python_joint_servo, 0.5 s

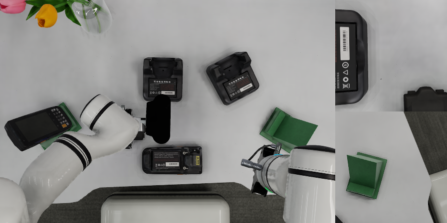R joints 59 76 -141 -108 -103 -87 8, 245 -184 198, -3 -8 -100, -95 31 0, 0. L joints -71 -119 152 25 98 55 -126, 343 90 13, 0 -1 -100, -100 4 0, 60. Camera 296 -4 878, 10 -1 -99, -3 -100 0
right.servo_j([1.036, 1.319, -2.465, -1.885, -1.795, -1.514, 0.142])
right.gripper.move(0.000)
left.servo_j([-1.243, -2.068, 2.657, 0.440, 1.718, 0.969, -2.207])
left.gripper.move(0.060)

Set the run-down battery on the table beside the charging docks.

right.servo_j([1.085, 1.513, -2.531, -1.738, -1.888, -1.451, 0.110])
right.gripper.move(0.056)
left.servo_j([-1.238, -1.976, 2.677, 0.620, 1.740, 1.006, -2.313])
left.gripper.move(0.061)
